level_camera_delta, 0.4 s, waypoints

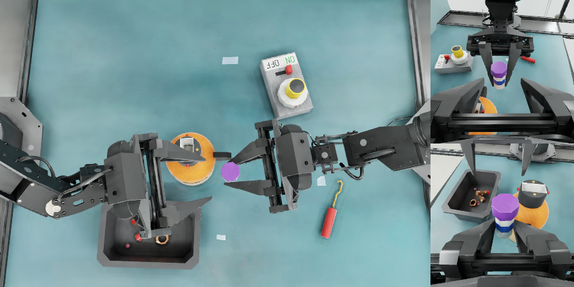R 41 650 81, -91 39 -14, -16 -1 99, 23. L -15 588 64, 92 35 16, 17 1 -99, 56. Camera 781, 2 98 20, 100 -2 0

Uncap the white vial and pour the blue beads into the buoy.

R496486492499499504477 L506508504499501500501
